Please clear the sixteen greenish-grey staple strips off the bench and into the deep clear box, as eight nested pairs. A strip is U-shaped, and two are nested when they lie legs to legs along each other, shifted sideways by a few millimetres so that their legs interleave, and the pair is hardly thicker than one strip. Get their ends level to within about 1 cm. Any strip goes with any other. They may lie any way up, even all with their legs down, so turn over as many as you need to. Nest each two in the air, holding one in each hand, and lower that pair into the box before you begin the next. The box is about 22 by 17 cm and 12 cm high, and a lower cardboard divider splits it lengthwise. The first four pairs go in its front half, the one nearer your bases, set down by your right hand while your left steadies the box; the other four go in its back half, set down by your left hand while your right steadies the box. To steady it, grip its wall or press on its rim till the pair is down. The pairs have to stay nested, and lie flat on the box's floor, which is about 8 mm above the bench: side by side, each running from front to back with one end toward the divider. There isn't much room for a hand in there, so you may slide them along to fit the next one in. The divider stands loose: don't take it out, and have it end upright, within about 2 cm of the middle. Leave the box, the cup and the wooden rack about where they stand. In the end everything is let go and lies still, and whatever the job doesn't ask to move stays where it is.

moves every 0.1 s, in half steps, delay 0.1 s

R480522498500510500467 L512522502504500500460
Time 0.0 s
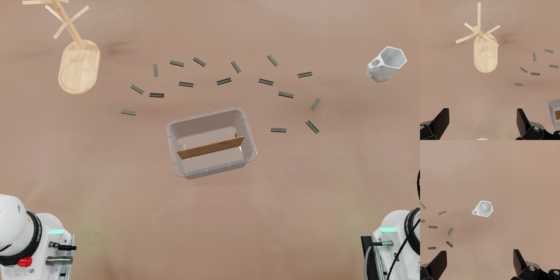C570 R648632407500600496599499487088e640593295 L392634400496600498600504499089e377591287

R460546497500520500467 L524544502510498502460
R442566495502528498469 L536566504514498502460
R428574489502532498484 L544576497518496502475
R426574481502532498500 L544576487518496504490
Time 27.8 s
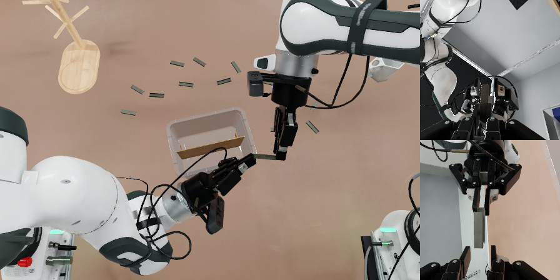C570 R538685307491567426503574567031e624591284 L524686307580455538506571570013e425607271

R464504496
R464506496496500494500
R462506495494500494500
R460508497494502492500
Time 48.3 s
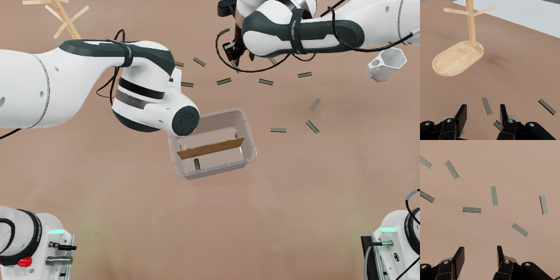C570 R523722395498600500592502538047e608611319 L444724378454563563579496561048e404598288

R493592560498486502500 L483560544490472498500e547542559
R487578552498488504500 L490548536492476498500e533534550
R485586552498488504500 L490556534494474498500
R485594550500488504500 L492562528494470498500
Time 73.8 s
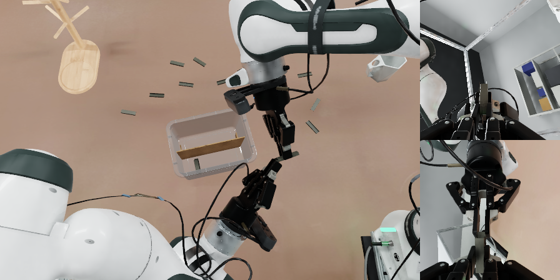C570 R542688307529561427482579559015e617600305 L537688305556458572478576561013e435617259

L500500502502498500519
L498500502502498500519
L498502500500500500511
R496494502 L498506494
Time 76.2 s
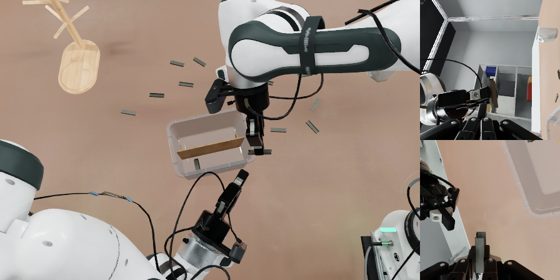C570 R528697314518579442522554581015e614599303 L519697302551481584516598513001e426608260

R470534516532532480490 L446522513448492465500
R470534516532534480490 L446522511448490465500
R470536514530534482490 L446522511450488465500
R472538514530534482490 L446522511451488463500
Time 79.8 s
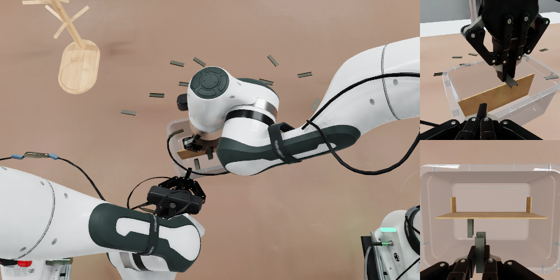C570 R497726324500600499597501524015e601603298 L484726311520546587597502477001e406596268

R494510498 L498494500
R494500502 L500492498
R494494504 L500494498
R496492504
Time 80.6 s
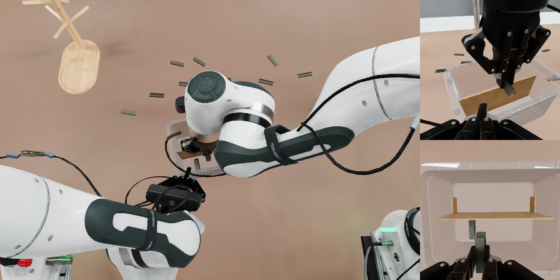C570 R496727324499600500597501523015e600604299 L484725311518547586598499479001e404595268

R506500498
R504500498
hold
hold
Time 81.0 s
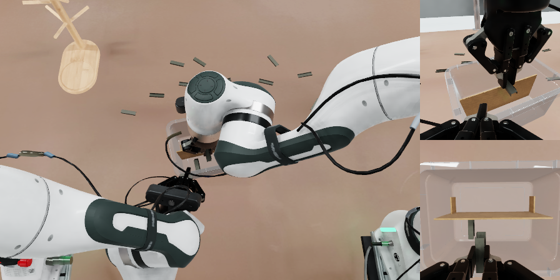C570 R496728324500600499597500523015e599604299 L484725311518547586598500479001e404595268

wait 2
R500516502 L500508498502502502500
R498532502500502500490 L500516500
R496562504 L500522502
R494588506 L502524502
R490576504 L504522502
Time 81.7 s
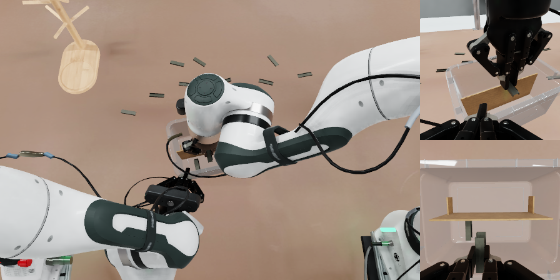C570 R497731324501600500597499523015e598606300 L483726311518548586598500479001e404595268

R490584502 L508524502
R490580502 L508526502
R488562502 L510524502
R488558502 L510526502
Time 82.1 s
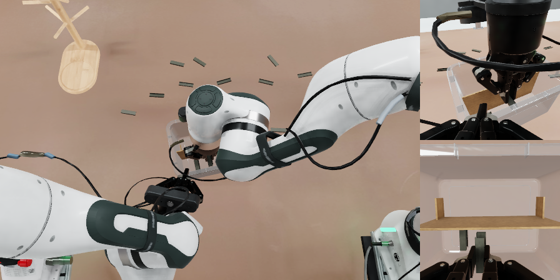C570 R497743324502600499597498523015e594610304 L482727311518548586598501479001e405595268

R488552502 L512526502
R488546502 L514526502
R488534502 L516524502
R488530502 L516520502
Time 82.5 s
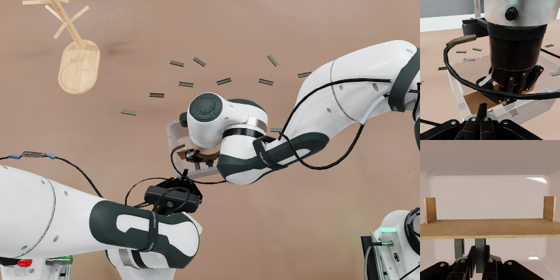C570 R497750324502600499597498523015e591614306 L482729311517548586598502479001e406596268

R488526502 L518518502
R490524504 L520516502502504496500
R490520504 L520514502502504496500
R490522502 L520514502
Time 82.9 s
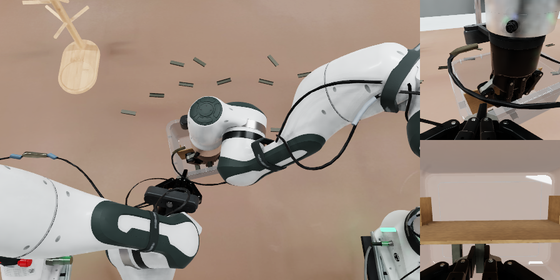C570 R497754324502600499597498523015e589616307 L482729311518548586598502479001e407596268

R490522502 L516512502
R490518502 L512512502
R490516502 L510512502
R490514502 L508512502
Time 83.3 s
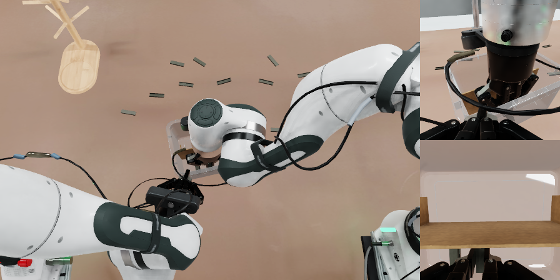C570 R498756324502600499597498523015e589617307 L483729311519547586598501478001e407596268

R492512502 L506512502
R492512502 L504512502
R492510502 L502512502
R492508502 L502512502
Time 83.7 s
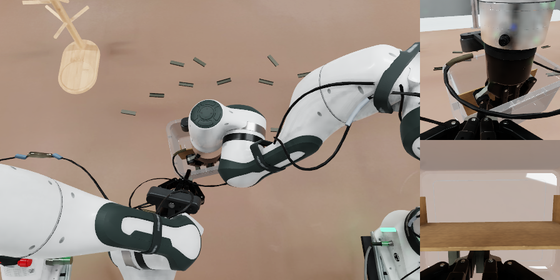C570 R498757324502600499597498523015e588617307 L484729311520547586597500478001e408596268

R492508502 L500512502
R490506502 L500512502
R494506502 L498512502
R496504500 L498512502
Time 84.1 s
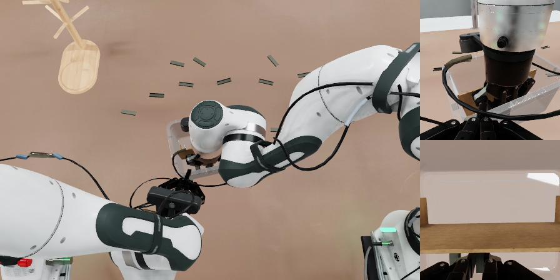C570 R497757324501600499597499523015e588617308 L484729311520547586597500478001e408597268

L498512502
L498512502
L498512502
L498512502
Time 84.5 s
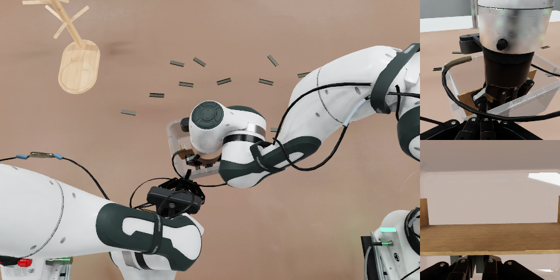C570 R496758324500600499597500522015e588618308 L484729311520547586597500477001e408597268

R500498500502500500514 L498512502
L498512502
L498512502
R502498500500500500496 L498512502
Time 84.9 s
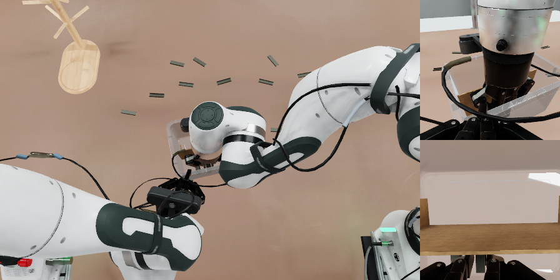C570 R496758324500600500597500522025e587618308 L484729311520547586597500477001e408597268

R502498502500500500490 L498512502
R502498502500500500490 L498512502
L498512502
L498512502
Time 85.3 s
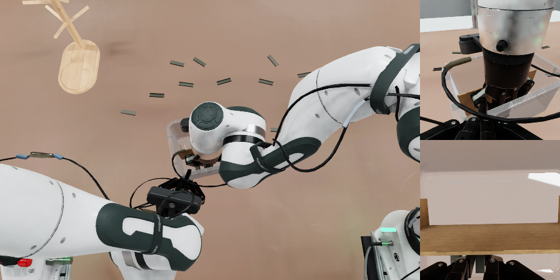C570 R496758324500600500598500522019e587618307 L484729311520547586597500477001e408597268

L498512502
L498512502
L498512502
L498512502
L498512502
L498512502
R502454500 L496478490496502508540
R502410500 L492446478492506514540
R504368498 L483422456488510524540
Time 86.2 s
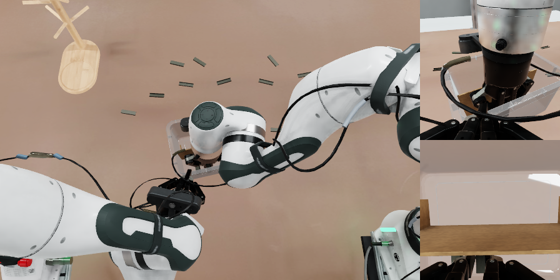C570 R496757324500600500598500522019e588617307 L484729311520547586597501477007e407596268

R510340494 L469400440482514530540
R514344490496498498537 L457402433484516530531
R518362488496496498537 L443418435484518526519
R520384488494496498536 L429440439486518524507
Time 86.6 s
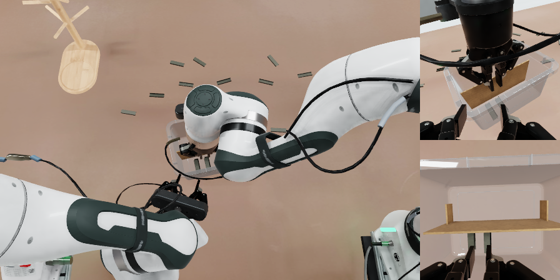C570 R494736326499600502598501521026e595609302 L484722303517556581595513471052e397593266

R522400488494510498523 L408462467484518528500
R524404488492524498511 L394472495482520530500
R520428490494522498500 L408476511486516524500
R532442496494530498500 L410476535484516522500
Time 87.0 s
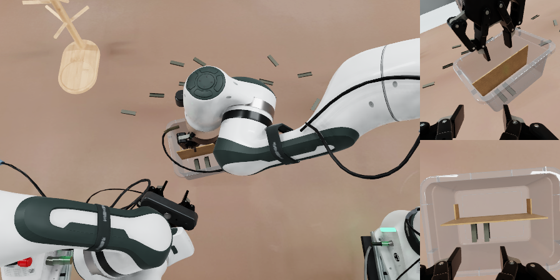C570 R495721326499600502599501515056e601603297 L475718298517563576589524461056e383590265

R544454501494536498500 L411476549482518522500
R546468501494534498500 L425480543484514518500
R564486509494536498500 L423480551482516520500
R578502513494540498500 L421480555480518520500
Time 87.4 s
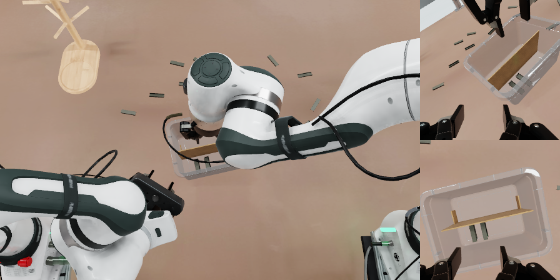C570 R498715328499600502600501500056e605600294 L466718304515569571583531453056e371589266

R572508509494534498500 L433482545482516516500
R578508515496538500500 L429482549482518516500
R578504517498542502500 L427482551480522516500
R568500511498536502500 L437482541484520514500
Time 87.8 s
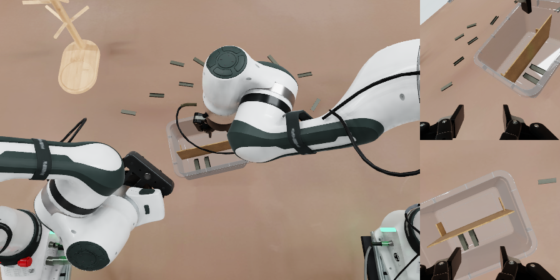C570 R507717332501600501598499482056e608598293 L458718313512576564575536444056e360591268

R574498513498538502500 L433482547482522514500
R578496515498540502500 L431482549482526514500
R568496511498534502500 L441482539484522510500
R574496515498538502500 L439484543482524510500
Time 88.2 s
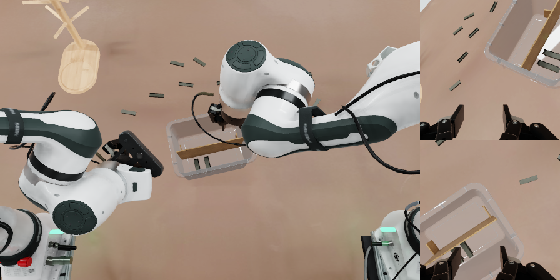C570 R516717336501600501593499465056e612596290 L449718321508582557565539435056e350593269

R576496517498542504500 L437484545482526510500
R566494513498536504500 L448484535486524508500
R572494515498538504500 L447488541484526506500
R576496517498540502500 L447492545482528508500
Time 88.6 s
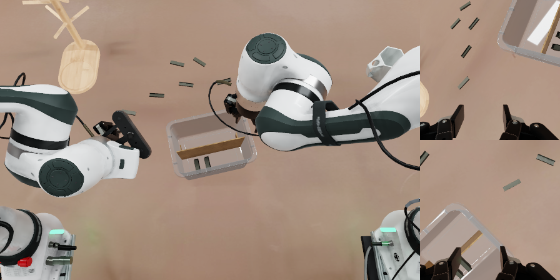C570 R525718340501600501586499448056e616594288 L441718330506587550555539426056e342596269

R564496511498534502500 L458494535484526506500
R568498515498538502500 L459502543484526506500
R572500517498542504500 L465506552484528506500
R562500513498536504500 L475502548486524504500
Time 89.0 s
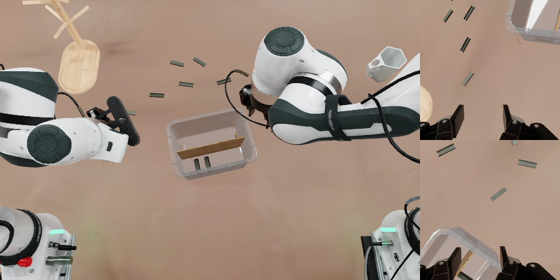C570 R534718344501600500575499434056e620593286 L433720337505591541544535417056e338598270

R568508515500538504500 L477514558486526506500
R570514515500540504500 L479526566484528508500
R558514509498536502500 L487526556486526508500
R558524509498538502500 L489538562484526510500
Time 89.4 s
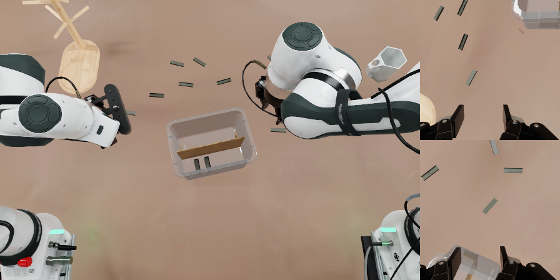C570 R543720349501600501562500421056e622592285 L427723345506594534532530410056e338598273

R556534509498542504500 L497544562482530510500
R546532507498534504500 L505538552484526508500
R544544505498536502500 L503542560484526508500
R540556507498540502500 L501546564482528510500
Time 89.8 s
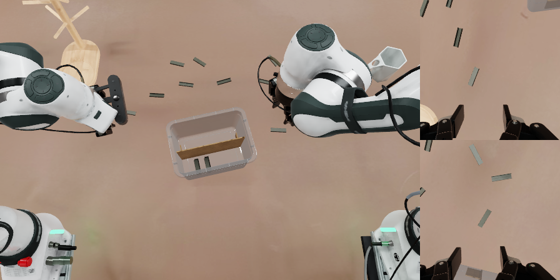C570 R550725351501600501547500412056e623592285 L424730353505597525519524405056e346595281

R528552504498536502500 L503536554486524508500
R526566506498538502500 L501542562486526508500
R524578508498540500500 L501546564484530506500
R520570510498532500500 L503540554486526504500
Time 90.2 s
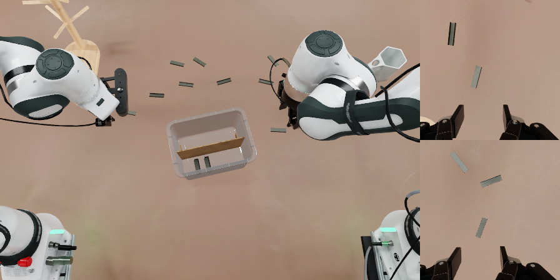C570 R554731352500600500529501404056e623592288 L422737361502599516507516401056e358594290

R518576508498534500500 L501538552490524504500
R512556508498524500500 L505530538492520502500e519518554
R512558506498524498500 L510538530488520500500e479534576
R512556506498524498500 L510546522484522498500
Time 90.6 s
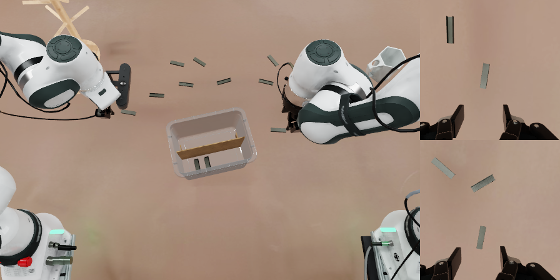C570 R557740353500600500514500401056e620594293 L420742369499599512496512401056e368595297

R510544506500520500500 L510542508482518498500
R506546504500516500500 L516552496480516494500
R504546502500514500500 L520558488478514492500
R504546498498514500500 L520558486480514492500
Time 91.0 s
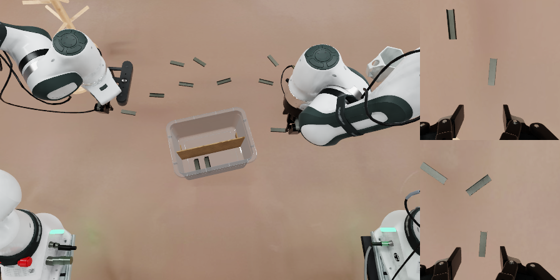C570 R558745354500600500504500400056e618596297 L418745373496599510490510401056e367597303

R504544498498512498500 L522556486482512492500
R502540498498510498500 L524550486484512492500
R500536498500508498500 L522546486484512494500
R498532500500508500500 L520544486484510494500
